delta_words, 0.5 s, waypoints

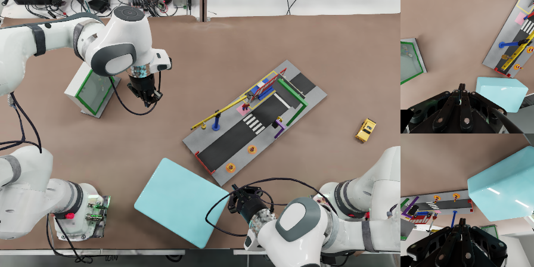R 114 839 102, -31 73 61, -86 6 -51, 0. L -196 767 393, -8 99 -15, 90 0 -44, 0. Camera 1045, -1 94 34, 100 1 0

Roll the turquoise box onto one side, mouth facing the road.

R right 21 down 45 near 52 tipnear 1 ccw 10 tipleft 2 close 1 L left 4 down 18 near 31 tipnear 7 ccw 12 open 1
